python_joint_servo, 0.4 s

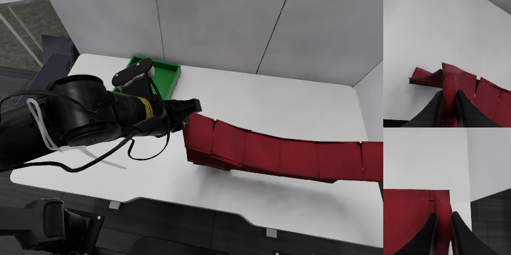R joints -25 53 -65 5 66 -33, 228 -396 341, 61 -20 -77, 2 -96 26, 12. L joints -62 77 -80 19 64 -83, 230 42 337, 51 -34 -79, 21 -85 49, 12. Camera 18 -21 708, 47 9 -88, 18 -98 0
right.servo_j([-0.436, 0.929, -1.127, 0.079, 1.154, -0.576])
right.gripper.move(0.012)
left.servo_j([-1.074, 1.338, -1.393, 0.327, 1.116, -1.455])
left.gripper.move(0.012)

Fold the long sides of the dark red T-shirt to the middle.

right.servo_j([-0.249, 1.292, -1.171, -0.073, 1.110, -0.307])
right.gripper.move(0.000)
left.servo_j([-0.920, 1.604, -1.457, 0.311, 1.102, -1.270])
left.gripper.move(0.000)
